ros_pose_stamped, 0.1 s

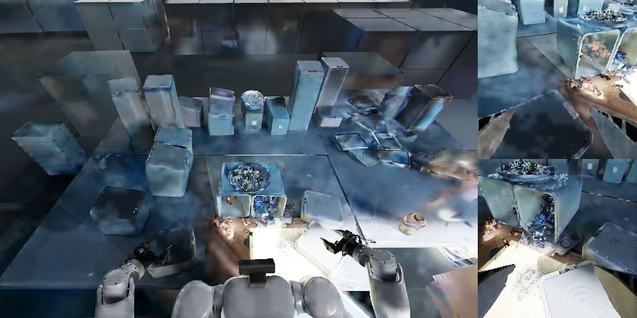R 262 -387 319, 74 36 -57, 41 -91 -3, 82. L 254 405 325, 77 -30 -56, -36 -93 0, 83. Camera -112 60 1269, 69 -3 -72, -5 -100 -1
right_pose: {position: {x: 0.2620, y: -0.3874, z: 0.3190}, orientation: {x: -0.868, y: -0.180, z: -0.449, w: 0.112}}
right_gripper: {position: 0.0820}
left_pose: {position: {x: 0.2536, y: 0.4051, z: 0.3251}, orientation: {x: 0.869, y: -0.161, z: 0.461, w: 0.086}}
left_gripper: {position: 0.0826}

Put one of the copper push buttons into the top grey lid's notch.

right_pose: {position: {x: 0.2809, y: -0.3704, z: 0.3158}, orientation: {x: -0.862, y: -0.196, z: -0.446, w: 0.145}}
